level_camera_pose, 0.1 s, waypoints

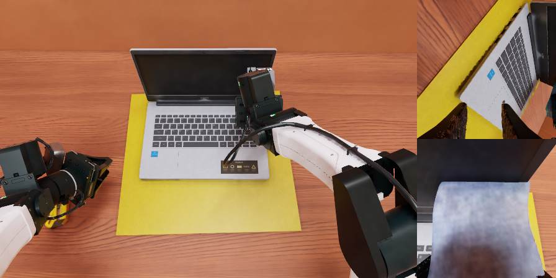R 113 655 442, 5 71 71, 100 -6 -2, 54. L -236 652 276, 43 66 62, 36 -76 55, 30. Camera 753, -1 88 47, 100 1 0
R528664360505571571600494498054 L441663319543566562536424555030

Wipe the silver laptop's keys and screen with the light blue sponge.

R527657363501566575600499500043 L441663319543565563536424555030
